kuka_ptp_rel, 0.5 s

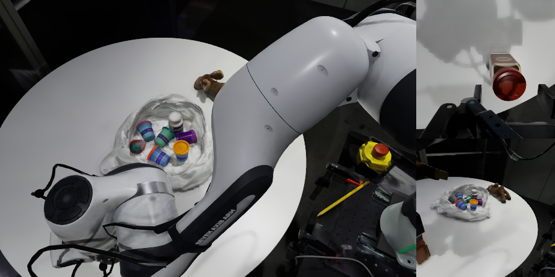R joints 18 42 23 -93 -21 130 -44, 545 418 126, -1 -2 -100, -100 -5 1, 69. Camera 304 468 866, 28 -47 -84, -86 -51 0

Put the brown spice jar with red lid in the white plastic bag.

PTP_REL {A1 0.37, A2 3.26, A3 -1.06, A4 -0.40, A5 -1.33, A6 3.59, A7 0.78}
GRIP(69.8)
